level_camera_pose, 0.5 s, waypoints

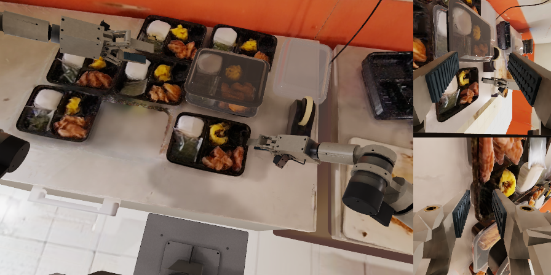R 135 695 241, -60 72 34, -72 -67 16, 25. L -153 513 413, 87 48 11, 49 -86 -14, 54. Camera 764, -1 94 35, 100 1 0
R534674310440572534428433516025 L462628353587548511549414486054

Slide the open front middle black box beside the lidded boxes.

R538652308440572534428433515026 L462628353587548511549414486055
